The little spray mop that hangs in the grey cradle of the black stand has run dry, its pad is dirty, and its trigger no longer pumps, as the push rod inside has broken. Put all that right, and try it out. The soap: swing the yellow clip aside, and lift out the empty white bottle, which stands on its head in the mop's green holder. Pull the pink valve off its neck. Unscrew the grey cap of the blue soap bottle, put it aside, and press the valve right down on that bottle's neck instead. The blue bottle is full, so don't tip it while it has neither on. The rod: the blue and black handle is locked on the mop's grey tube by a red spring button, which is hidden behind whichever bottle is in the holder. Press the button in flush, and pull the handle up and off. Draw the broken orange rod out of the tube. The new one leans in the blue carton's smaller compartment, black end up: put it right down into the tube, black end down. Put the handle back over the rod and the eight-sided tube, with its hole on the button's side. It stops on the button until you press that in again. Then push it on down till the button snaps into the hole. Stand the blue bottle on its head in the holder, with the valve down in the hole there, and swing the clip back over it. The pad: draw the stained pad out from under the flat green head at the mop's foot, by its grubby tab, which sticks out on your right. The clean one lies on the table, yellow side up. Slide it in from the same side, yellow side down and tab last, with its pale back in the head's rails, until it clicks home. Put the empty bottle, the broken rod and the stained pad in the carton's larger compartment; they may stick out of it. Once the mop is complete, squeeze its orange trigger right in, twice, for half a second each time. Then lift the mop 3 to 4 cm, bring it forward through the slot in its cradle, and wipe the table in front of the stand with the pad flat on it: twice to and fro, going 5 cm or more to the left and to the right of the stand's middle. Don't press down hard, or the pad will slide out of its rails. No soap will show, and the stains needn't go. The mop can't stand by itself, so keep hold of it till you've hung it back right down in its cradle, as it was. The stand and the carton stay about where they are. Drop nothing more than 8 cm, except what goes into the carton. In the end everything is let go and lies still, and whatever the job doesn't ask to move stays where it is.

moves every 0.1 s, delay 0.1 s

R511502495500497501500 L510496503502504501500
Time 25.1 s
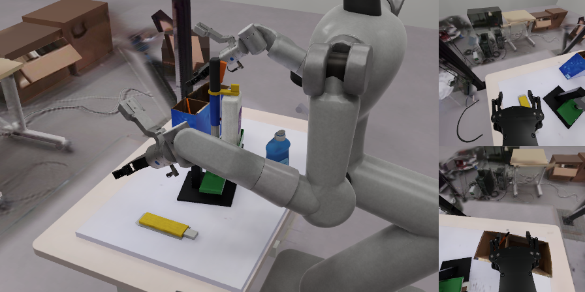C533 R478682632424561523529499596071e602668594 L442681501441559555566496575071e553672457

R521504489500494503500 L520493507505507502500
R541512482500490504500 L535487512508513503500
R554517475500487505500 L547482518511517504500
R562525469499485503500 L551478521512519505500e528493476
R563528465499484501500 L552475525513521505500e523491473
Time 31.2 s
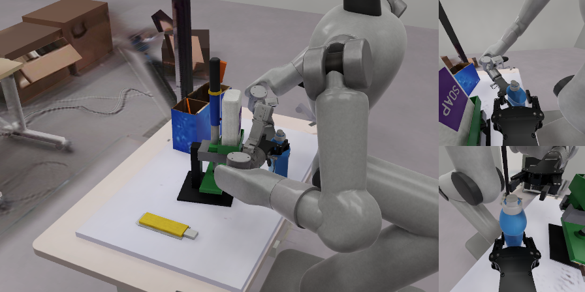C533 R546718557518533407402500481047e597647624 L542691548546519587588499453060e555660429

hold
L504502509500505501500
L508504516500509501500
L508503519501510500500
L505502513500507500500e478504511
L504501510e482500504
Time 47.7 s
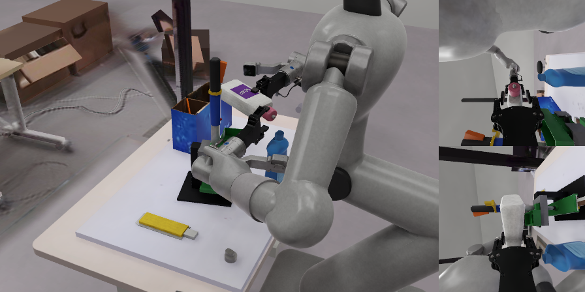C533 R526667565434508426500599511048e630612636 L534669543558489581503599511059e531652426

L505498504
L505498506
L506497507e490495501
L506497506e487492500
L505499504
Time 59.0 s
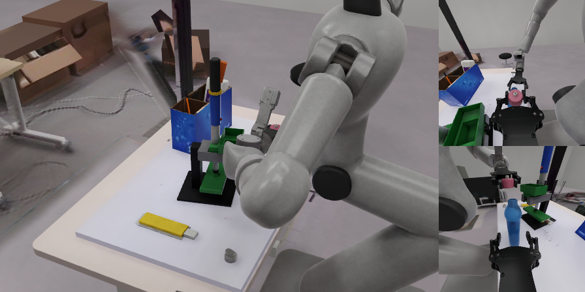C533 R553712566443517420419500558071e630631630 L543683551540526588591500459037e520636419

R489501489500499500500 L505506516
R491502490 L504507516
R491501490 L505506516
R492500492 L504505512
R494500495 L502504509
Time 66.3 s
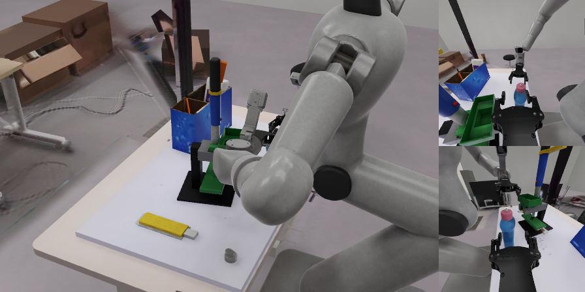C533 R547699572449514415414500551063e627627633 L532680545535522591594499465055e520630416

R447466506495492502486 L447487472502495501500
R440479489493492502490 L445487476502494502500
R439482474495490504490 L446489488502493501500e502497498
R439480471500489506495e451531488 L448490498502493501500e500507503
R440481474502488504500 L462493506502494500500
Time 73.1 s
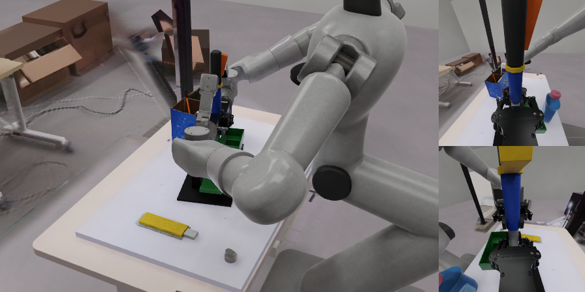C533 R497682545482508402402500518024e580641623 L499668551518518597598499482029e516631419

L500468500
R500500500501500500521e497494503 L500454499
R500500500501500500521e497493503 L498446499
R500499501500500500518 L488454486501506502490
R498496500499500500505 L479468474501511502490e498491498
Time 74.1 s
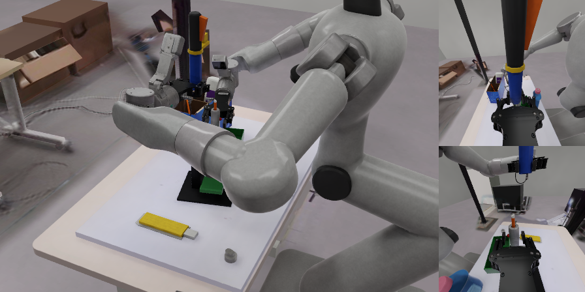C533 R497674545482513403402502519044e581635628 L486638533545517588589500455029e511623419

R498465501504500502500 L492499497
R499480500 L498501500
R499490499 L499502500
R499496499 L499502499
R499496499 L499502499
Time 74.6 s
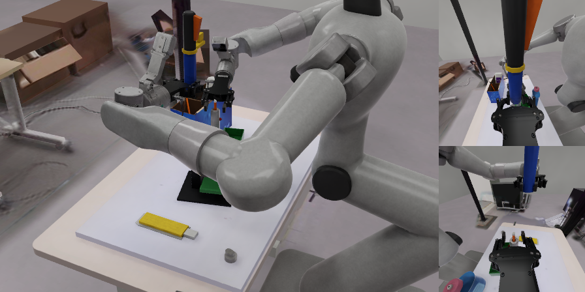C533 R497664545482518403402500519044e583628632 L483637532547517587588500453029e510624420

R499497499 L499502499
R500497499 L499502499
R500497499 L499502499
R499497499 L499502499
R499497499
R499497499
R500497499
R500497499
R500497499
R500497499
R500497499
R499498500
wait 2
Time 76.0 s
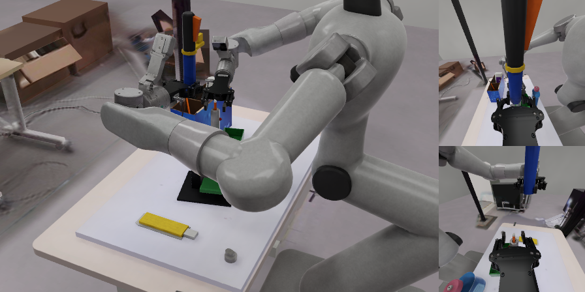C533 R497663545482517403402500519044e583628632 L483637531546517587588500453029e510624420

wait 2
R500500500500500500460
R500500500500500500460
R500500500500500500468
R500500500499500500488
R500500500500500500495
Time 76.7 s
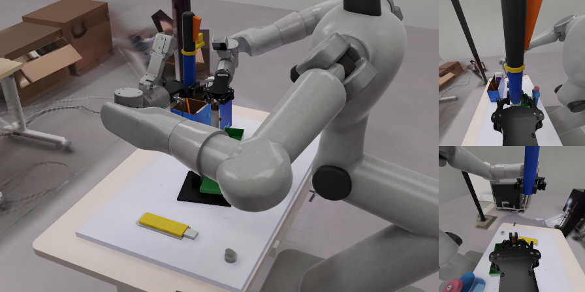C533 R497663545481517403402500519006e583628632 L483637531546517587588500453029e510624420

R501500499500499500495
R501500499500499500495
hold
hold
hold
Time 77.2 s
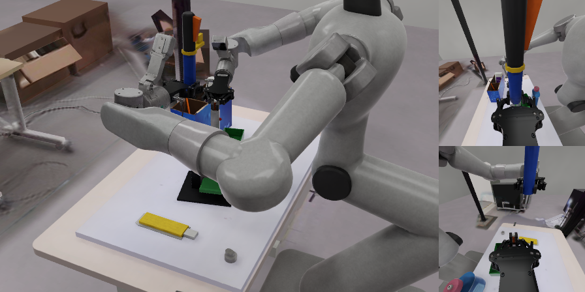C533 R497663545482517403402500518006e583628632 L483637531546517587588500453029e510624420

hold
R500489500
R500478500
R500464501
R500456501
R499451501
R499451501
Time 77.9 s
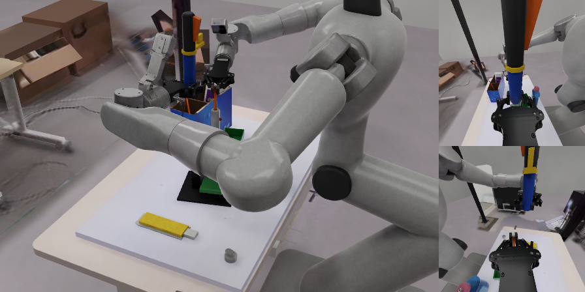C533 R497648545483517403402500518006e584623634 L483637531546517587588500453029e510624420

R500451501
R500451501
R499460501e501493502
R499468501e501496501
R497486511500505500495
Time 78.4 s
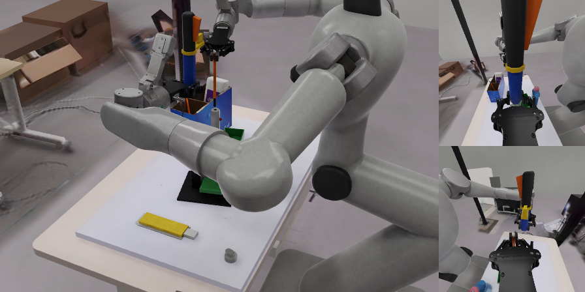C533 R496625545482517403402500518007e586616637 L483637531546517587588500453029e510624420

R495498521500510499495
R489506540500519499495
R486509552500524499495
R487513561498528499495
R488515563497530499495
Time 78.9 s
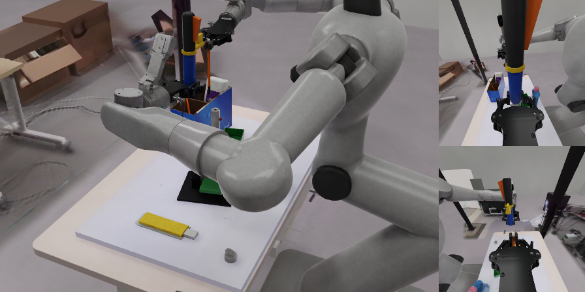C533 R491624562456516412411500545007e599614640 L483637531546517587588500453029e510624420

R492519562497531497495
R495520558496531497495
R498523553495531498495
R500527550495531498495
R502530546495530498495
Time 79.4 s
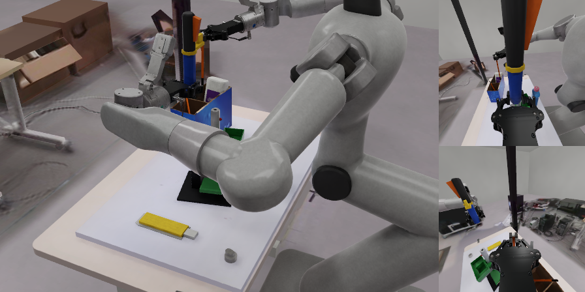C533 R486631592415510448449505586007e620610639 L483637531546517587588500453029e510624420

R502531544495530498495
R504531542496530498495
R505531540496529498495
R508529538496529498495
R510528535495529498495e493522498
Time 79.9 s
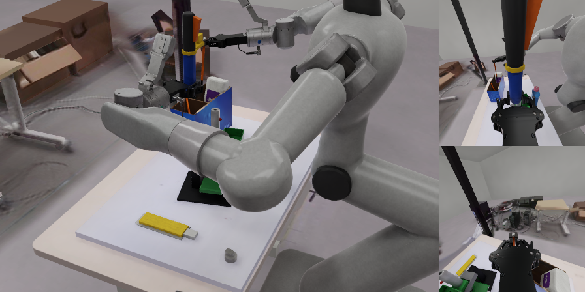C533 R487643616400509502503512599007e625611638 L483637531546517587588500453029e510624420

R513525531495528498495e492525497
R516526529494528497495
R513519520496521497495
R509511513497514499495
R505514505498507500495
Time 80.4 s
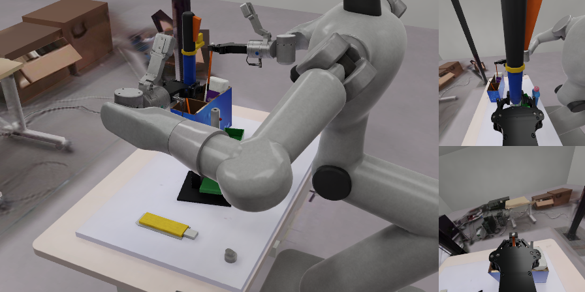C533 R494653632412513545547518586007e620620637 L483637531546517587588500453029e510624420

R502520499
R502527497
R502529497
R502537495
R503543494
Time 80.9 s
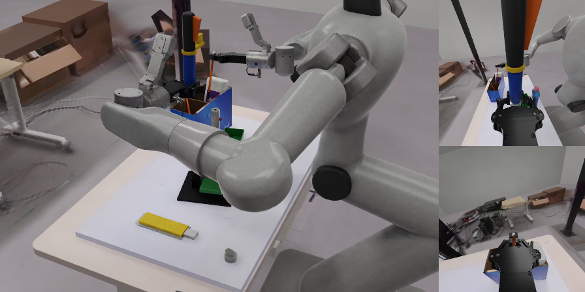C533 R495663633414513549551519584007e618626636 L483637531546517587588500453029e510624420

R503547493
R503547493
R503541493
R503534494e500519489
R502519496e502512493
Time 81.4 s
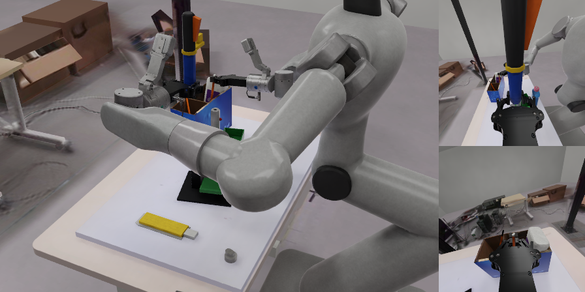C533 R495682631414513549550519584007e614635632 L483637531546517587588500453029e510624420

R503510498
R501503499
hold
hold
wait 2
R501501500500500499521
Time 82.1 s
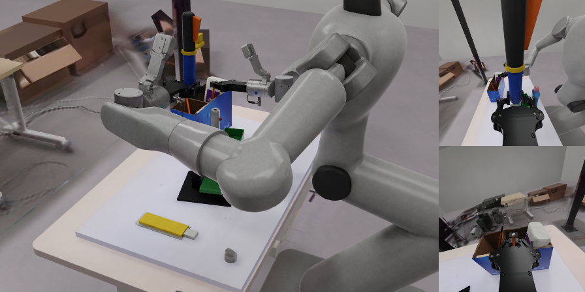C533 R496685630414514549551519584007e615638630 L483637531546517587588500453029e510624420

R501500500500500499521
R501500500500500500518
hold
hold
hold
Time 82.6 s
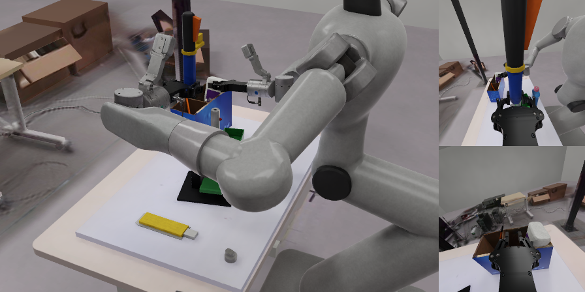C533 R496685630414514549550519584027e614638630 L483637531546517587588500453029e510624420

hold
R495497499499503497500
R489494498497507495500
R474497492493515492500
R463505489489521488500
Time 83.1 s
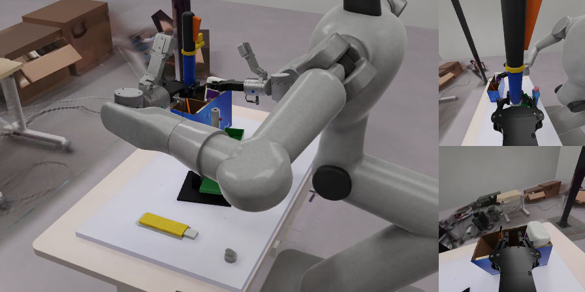C533 R494686631420522556560517579027e610641628 L483637531546517587588500453029e510624420

R455505482488522487500
R454504483488523487500e440555424
R461504491491515492500e460545430
R479523498490511493500e473525450
R486519506496505497500
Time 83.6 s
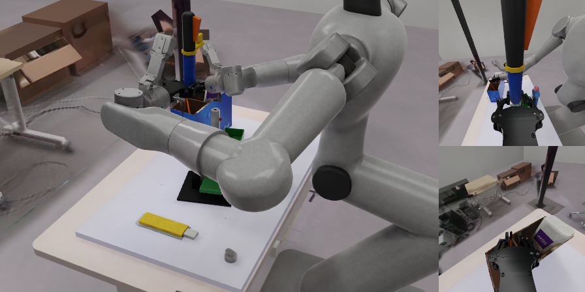C533 R476690628449546573585513551027e586658608 L483637531546517587588500453029e510624420

R487509510
R493503508500500500474
R497499503500500500474e499503495
R498498500500500500484e500503494
R500502498499500500494
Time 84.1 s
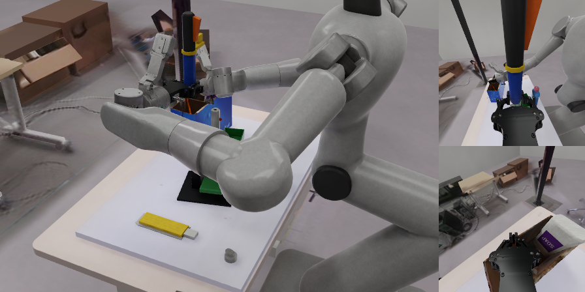C533 R472694631452548573587513548007e581660603 L483637531546517587588500453029e510624420

R500501499499500500494
R500501499500500500494
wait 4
R499492503
R497483508
R495470513
R494462515e496500498
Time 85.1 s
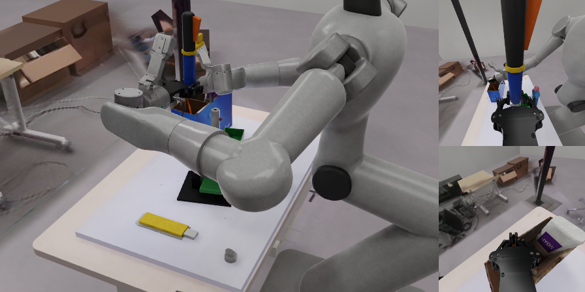C533 R472691632452549573587512549007e581660602 L483637531546517587588500453029e510624420

R494454513e495502493
R496453506
R497450505
R496445506e485507471
R496449504
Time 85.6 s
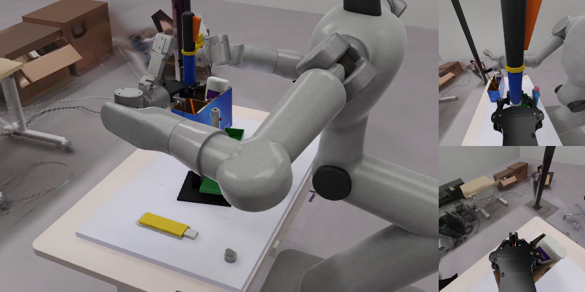C533 R470668638453548574587511549007e577659600 L483637531546517587588500453029e510624420

R496454501497500502494
R497458503
R497465501
R509481503498497503494
R520493503497493504494
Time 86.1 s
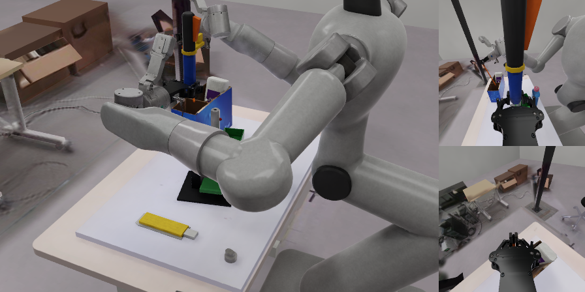C533 R470649639451548573586513549007e571661587 L483637531546517587588500453029e510624420

R540506509495489504494e546522502
R553511513494485505494e562524505
R560523516491485503494
R561533516490485499494
R556543515490488493494
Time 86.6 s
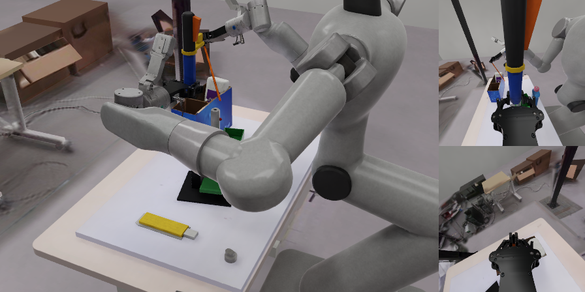C533 R490654641431552550569527567007e593668589 L483637531546517587588500453029e510624420

R552549513490491489494e559495520
R545552507491495487494e549492519
R545554508493498484494
R541557502493500483494
R540556501494502482494e524493507
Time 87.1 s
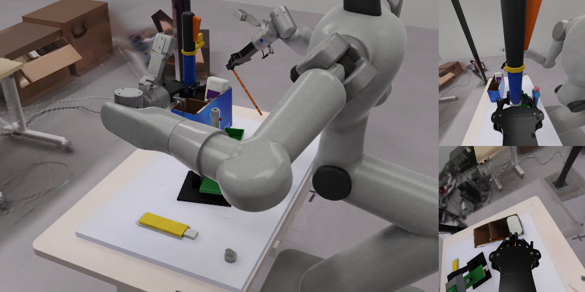C533 R513679644438573531566526570007e616668594 L483637531546517587588500453029e510624420

R535558500493503481494e519491514
R533559504495504479494
R523560507494505479494
R513561509492504481494e483492524
R504556512492504483494e476489531
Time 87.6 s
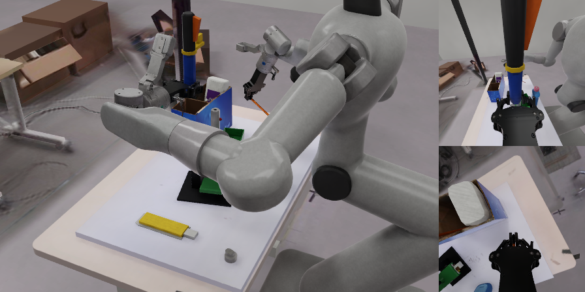C533 R529710644470593522577510563007e619665598 L483637531546517587588500453029e510624420

R505551520494504483494
R499536514496503490494
R496524508497501496494e487491517
R496517502e498489518
R501512507
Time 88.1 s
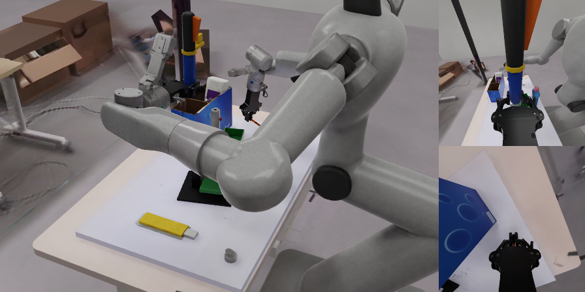C533 R530732648489599513581502559007e610662607 L483637531546517587588500453029e510624420

R499511504
R499512502
R498507501e500493510
R498501500e501493510
hold
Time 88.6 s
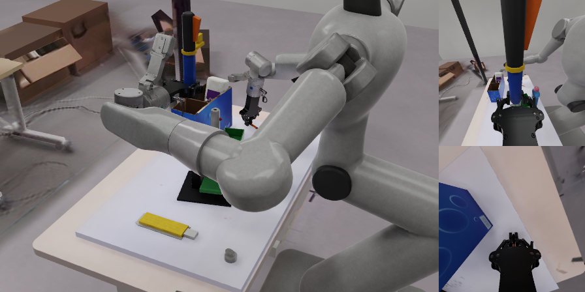C533 R530737649489598514581501559007e610659611 L483637531546517587588500453029e510624420

hold
hold
R500499501501500500517
R500500501501500500517
R500500501500500500514
R502502501
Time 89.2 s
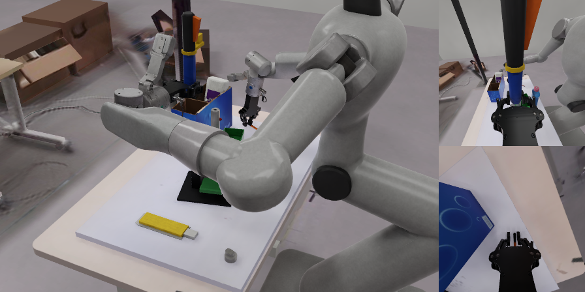C533 R529736649488598514581501559020e610659612 L483637531546517587588500453029e510624420

R503502501
R503502501
R503502501
R504492500
R504482499
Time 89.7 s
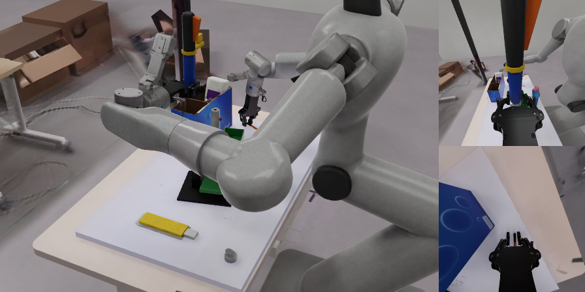C533 R530736649489598514581501559021e611658612 L483637531546517587588500453029e510624420

R511483487505500504500
R520491475510500507500e548494497
R534502458511499507500e562491490
R540504454512498507500
R541506449511499508506
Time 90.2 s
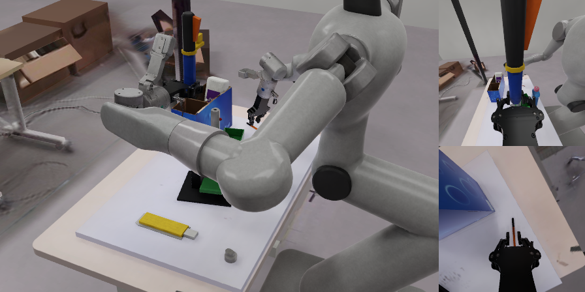C533 R537730639479593529582500558022e628656609 L483637531546517587588500453029e510624420

R540506449510499508506
R532506458507499506505
R525505467505499503500
R513503483
R505502492e505500492
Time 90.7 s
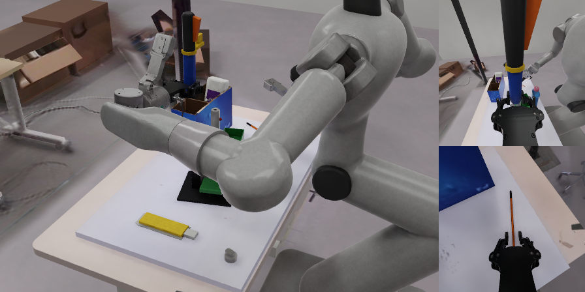C533 R551731621469585543581500559029e647652600 L483637531546517587588500453029e510624420

Re502502495
hold
hold
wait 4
R500505501
R499508501
